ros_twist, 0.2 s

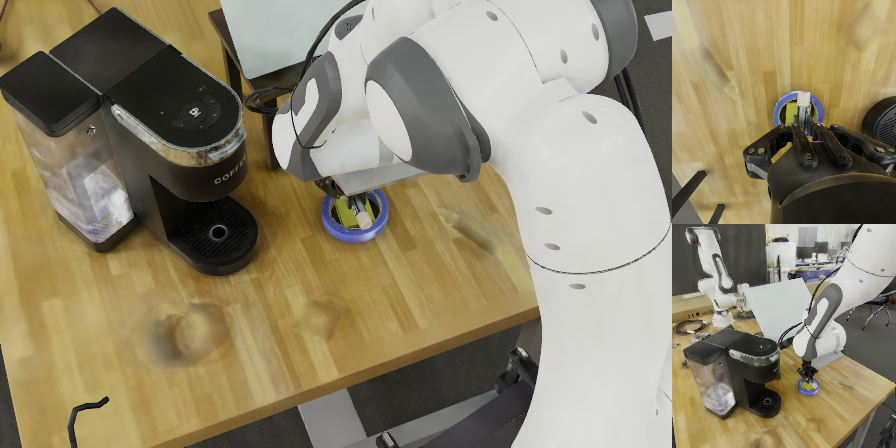R 529 -70 54, -1 2 -100, 24 97 1, 18. Camera -106 384 1176, 46 -30 -84, -55 -84 0

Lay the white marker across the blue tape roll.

twist: {linear: {x: 0.000, y: -0.003, z: -0.029}, angular: {x: 0.00, y: 0.00, z: 0.00}}
gripper: {position: 0.000}
